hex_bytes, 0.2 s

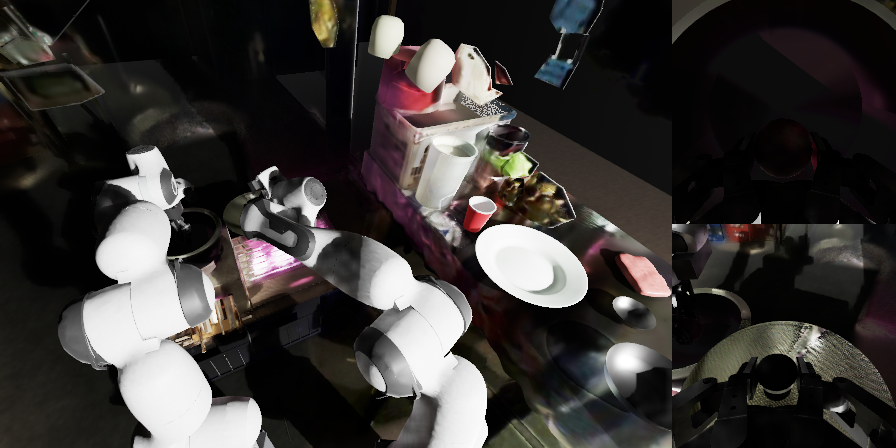R -247 650 732, -64 57 51, 62 0 78, 32. L -495 767 689, 1 100 -2, 83 -2 -56, 46. Camera 1114, 2 71 71, 100 -3 0

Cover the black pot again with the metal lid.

8008047FC800800800FFF7FE8018C5800800800EDB
